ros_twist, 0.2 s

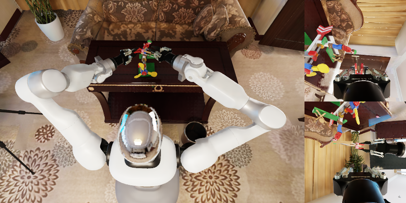R 548 -13 390, 68 70 -20, -71 70 4, 24. L 607 73 312, 71 -70 -11, 14 -2 99, 25. Camera -162 -37 1054, 49 1 -87, 3 -100 1

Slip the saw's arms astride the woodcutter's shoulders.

right_twist: {linear: {x: -0.015, y: 0.005, z: -0.004}, angular: {x: 0.68, y: 0.14, z: -0.25}}
right_gripper: {position: 0.025}
left_twist: {linear: {x: -0.006, y: -0.001, z: -0.009}, angular: {x: -0.09, y: 0.70, z: 0.14}}
left_gripper: {position: 0.000}
